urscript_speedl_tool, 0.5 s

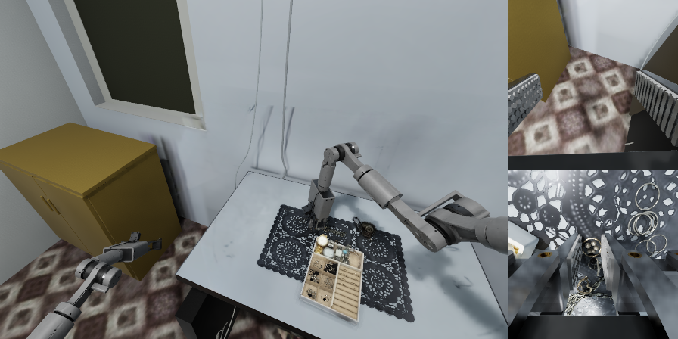R 217 667 540, -1 100 1, -17 -1 98, 19. L -423 750 541, 3 68 74, 100 -3 -1, 81. Base. Camera 683, 0 59 81, 100 1 0

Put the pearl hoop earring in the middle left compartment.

speedl(in_tool([0.000, 0.000, 0.000, 0.01, 0.00, 0.01]), a=5) # right
rq_move(220) # right
speedl(in_tool([0.000, 0.000, 0.000, 0.00, 0.00, 0.00]), a=5) # left
rq_move(0) # left
set_base([0.000, 0.000, 0.000])
